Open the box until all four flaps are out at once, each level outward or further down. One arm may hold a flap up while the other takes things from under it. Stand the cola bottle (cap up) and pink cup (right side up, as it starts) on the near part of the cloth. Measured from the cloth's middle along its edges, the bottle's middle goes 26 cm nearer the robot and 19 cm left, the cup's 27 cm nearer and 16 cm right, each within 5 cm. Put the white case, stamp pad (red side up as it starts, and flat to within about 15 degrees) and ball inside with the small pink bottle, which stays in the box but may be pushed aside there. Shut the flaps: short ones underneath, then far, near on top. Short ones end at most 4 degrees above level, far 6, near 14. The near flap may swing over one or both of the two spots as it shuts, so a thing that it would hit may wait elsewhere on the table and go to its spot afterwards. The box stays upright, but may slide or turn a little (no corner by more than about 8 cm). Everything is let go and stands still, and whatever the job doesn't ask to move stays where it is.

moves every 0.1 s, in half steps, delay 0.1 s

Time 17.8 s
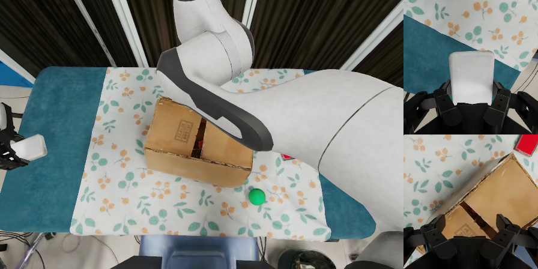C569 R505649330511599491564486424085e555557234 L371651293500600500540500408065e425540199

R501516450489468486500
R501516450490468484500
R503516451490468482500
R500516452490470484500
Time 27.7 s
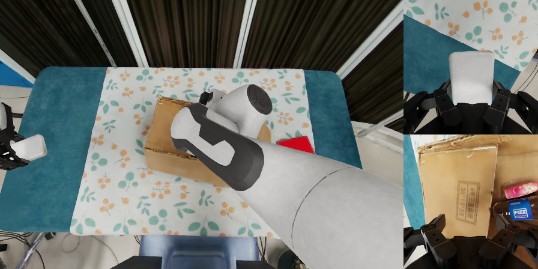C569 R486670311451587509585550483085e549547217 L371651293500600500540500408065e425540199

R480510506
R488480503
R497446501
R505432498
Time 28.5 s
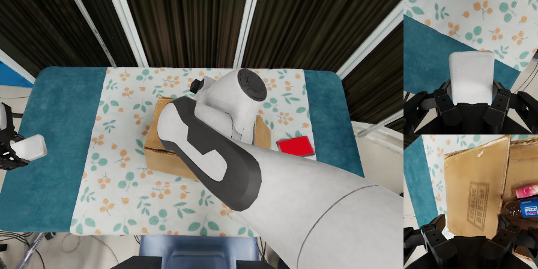C569 R479649313451586510585550483085e548544210 L371651293500600500540500408065e425540199

R448412509497502497500
R437422513497502492500
R432448513497500488500
R433468516497500488500
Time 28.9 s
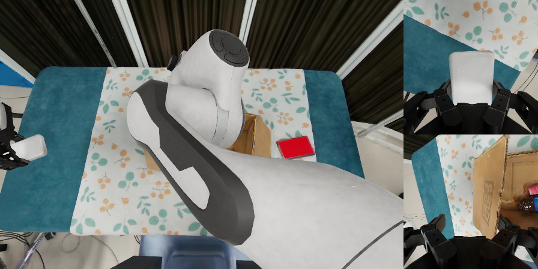C569 R467633315455589510587546482085e547544209 L371651293500600500540500408065e425540199

R440480517496500489500
R435484517496502489500
R432488513497502488500
R429496516498500486500
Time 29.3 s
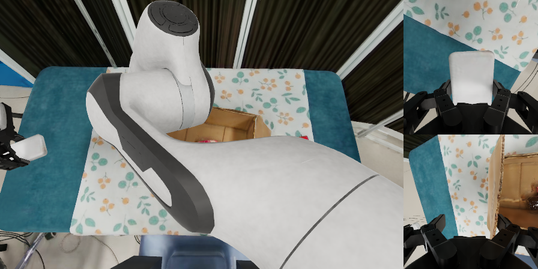C569 R454630318462592507590538481085e543548217 L371651293500600500540500408065e425540199

R431506517498500484500
R434512519497500483500
R433516516497502483500
R433518516497502483500
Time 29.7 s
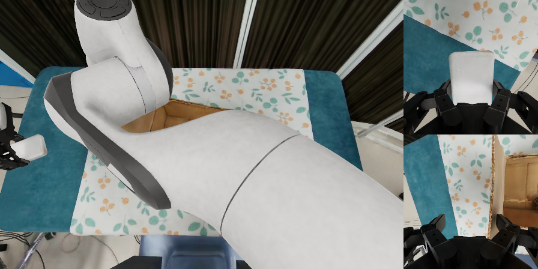C569 R440632321473596505594528480085e534557227 L371651293500600500540500408065e425540199

R434518519497500483500
R433518516497500483500
R489510504497500488500
R546502490497500492500
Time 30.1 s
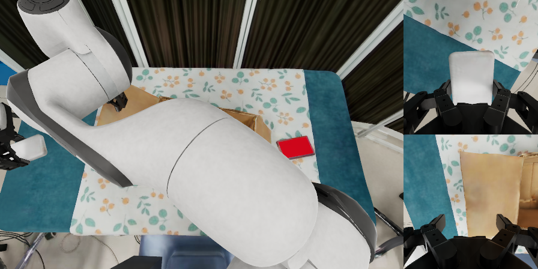C569 R428637323484599503597516480085e526566234 L371651293500600500540500408065e425540199

R585494482
R554496483
R538506480499500497500
R547508479497500497500
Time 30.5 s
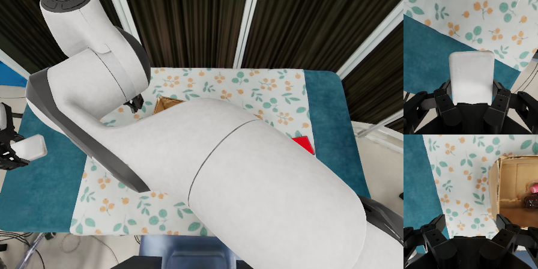C569 R442637321486599501597514480085e532560230 L371651293500600500540500408065e425540199

R573500480497500497500
R553496485
R543500482499500497500
R548506480497500497500
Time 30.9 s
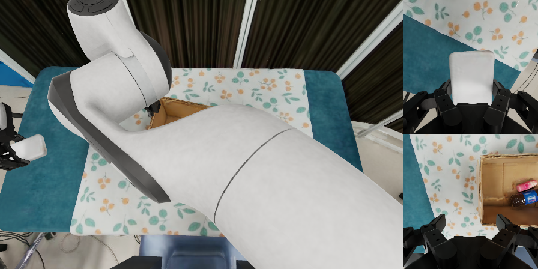C569 R454637318489599500597511479085e537554225 L371651293500600500540500408065e425540199

R573504480496500494500
R552498486
R543500482
R549502478498498499500
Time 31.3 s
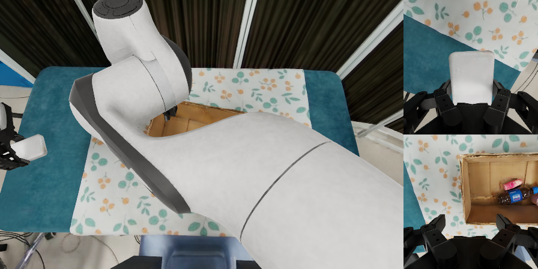C569 R465638315492600498598508479085e541550221 L371651293500600500540500408065e425540199

R575502479497500497500
R550498487
R542502484497500497500
R551504479
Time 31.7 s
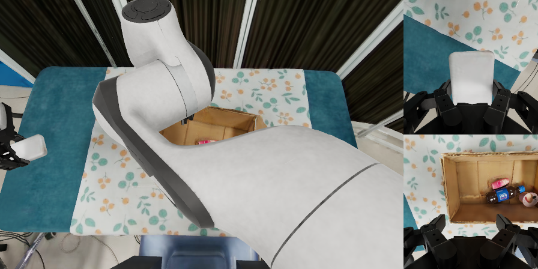C569 R477638312494600496598505479085e544547215 L371651293500600500540500408065e425540199

R571500479497500497500
R550498486
R533500486498498499500
R530504487499498497500
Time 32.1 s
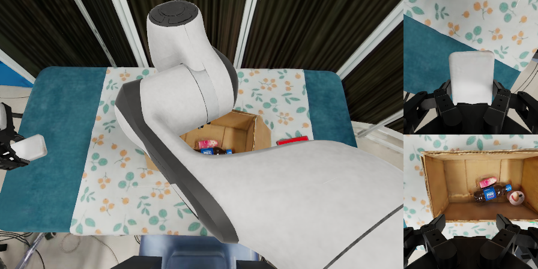C569 R488639309496600494598502480085e546545211 L371651293500600500540500408065e425540199

R536500488
R528498491
R519498491498500499500
R516500494
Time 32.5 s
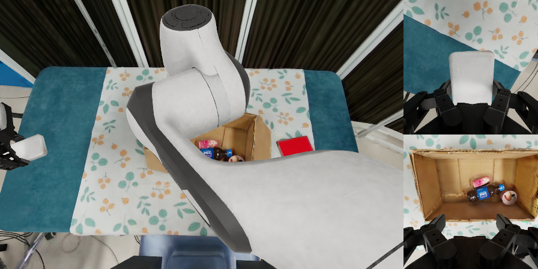C569 R494639308498600494598501480085e548544208 L371651293500600500540500408065e425540199

R516500494
R514498493
R512498492
R511498494
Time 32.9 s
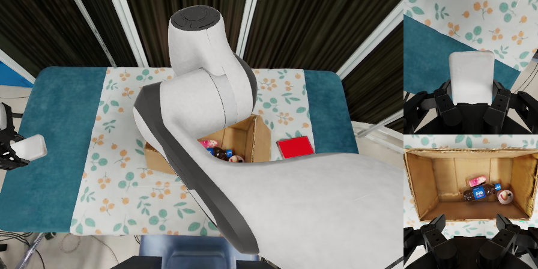C569 R498639307498600493598500480085e548543207 L371651293500600500540500408065e425540199

R509500495
R503500497
hold
R497498497
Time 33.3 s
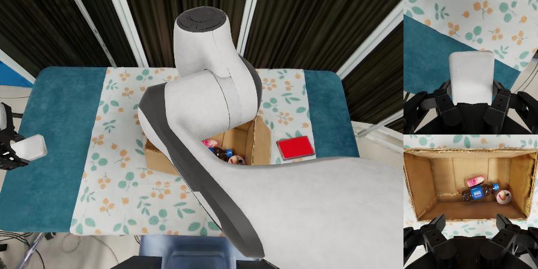C569 R499639307498600493598500480085e548543206 L371651293500600500540500408065e425540199

R497498497
hold
hold
hold
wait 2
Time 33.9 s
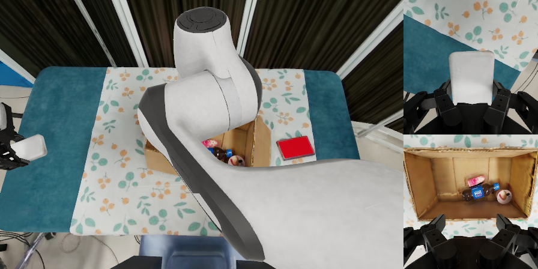C569 R499639306498600493598501480085e549543206 L371651293500600500540500408065e425540199

hold
R506510501504516495484
R512520503508532493484
R514526502510536492487
R513524501510534492500
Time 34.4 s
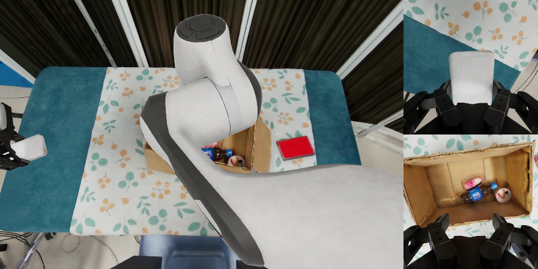C569 R500642307500600497592499462069e549542205 L371651293500600500540500408065e425540199

R514522502510534492500
R514524502510536492500
R514524502510536492500
R514522502510536492500
